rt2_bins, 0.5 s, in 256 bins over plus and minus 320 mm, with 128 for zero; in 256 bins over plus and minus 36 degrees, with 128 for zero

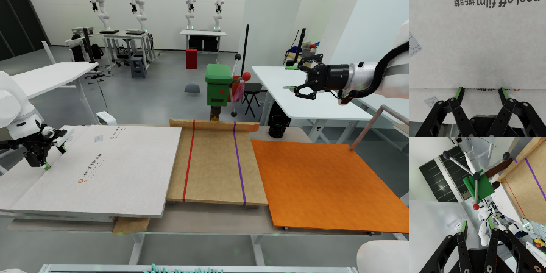R 505 -274 379, 34 92 -17, -41 -1 -91, 57. L 406 565 63, 0 -10 -100, -100 4 0, 82. Camera -72 8 576, 79 -3 -62, -1 -100 3

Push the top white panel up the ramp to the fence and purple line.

0 127 129 129 131 130 124 78 130 106 128 128 128 128 0
